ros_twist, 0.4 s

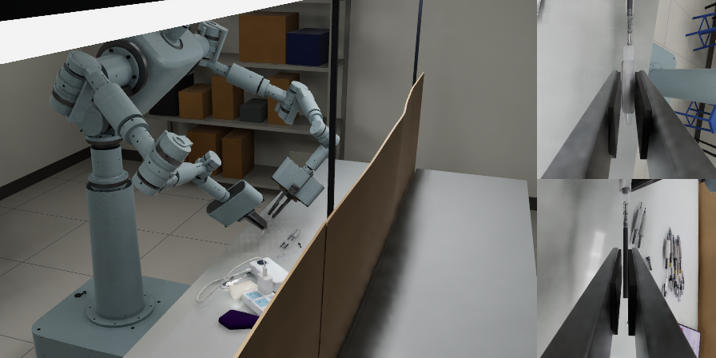R 384 -41 79, 45 58 -68, 77 13 63, 4. L 383 62 75, -53 -38 -76, -78 -14 61, 11. Camera 1001 -1676 867, -32 88 -34, 94 34 0

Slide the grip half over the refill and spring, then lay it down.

right_twist: {linear: {x: 0.000, y: -0.002, z: 0.000}, angular: {x: 0.00, y: 0.00, z: 0.00}}
right_gripper: {position: 0.000}
left_twist: {linear: {x: 0.001, y: -0.008, z: 0.000}, angular: {x: 0.00, y: 0.00, z: 0.00}}
left_gripper: {position: 0.005}
